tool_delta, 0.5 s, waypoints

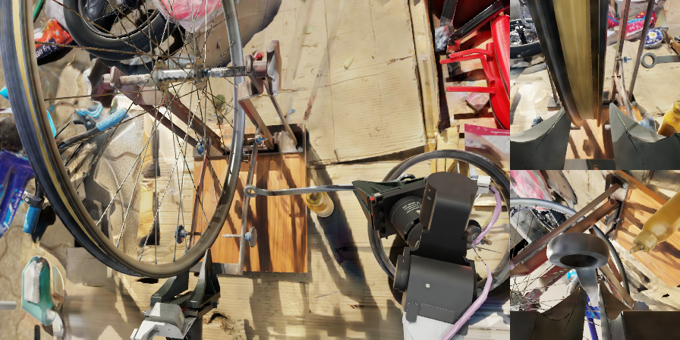R -15 694 119, -35 67 66, 2 71 -71, 12. L -311 680 7, 7 -15 99, 100 2 -6, 37. Camera 958, -28 94 22, 96 28 0

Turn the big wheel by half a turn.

R500500500500500500488 L508498495500496503488
